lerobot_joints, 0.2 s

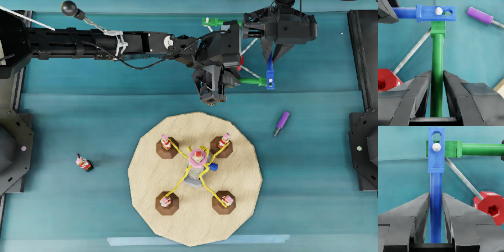R joints -45 16 12 19 80 -140, 201 -181 88, -41 1 -91, 4 100 -1, 11. L joints 21 27 6 -66 19 79, 153 -103 86, -4 -77 -64, -100 4 1, 11. Camera -160 12 775, 28 -1 -96, 0 -100 1
{"right_j1.pos": -45.3, "right_j2.pos": 16.1, "right_j3.pos": 12.1, "right_j4.pos": 18.7, "right_j5.pos": 79.6, "right_j6.pos": -139.6, "right_grip.pos": 16, "left_j1.pos": 21.0, "left_j2.pos": 27.5, "left_j3.pos": 6.4, "left_j4.pos": -66.1, "left_j5.pos": 19.1, "left_j6.pos": 79.2, "left_grip.pos": 16}

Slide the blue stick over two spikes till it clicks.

{"right_j1.pos": -43.4, "right_j2.pos": 15.4, "right_j3.pos": 12.7, "right_j4.pos": 19.4, "right_j5.pos": 79.6, "right_j6.pos": -139.4, "right_grip.pos": 1, "left_j1.pos": 22.9, "left_j2.pos": 27.8, "left_j3.pos": 5.6, "left_j4.pos": -64.4, "left_j5.pos": 19.4, "left_j6.pos": 77.9, "left_grip.pos": 1}
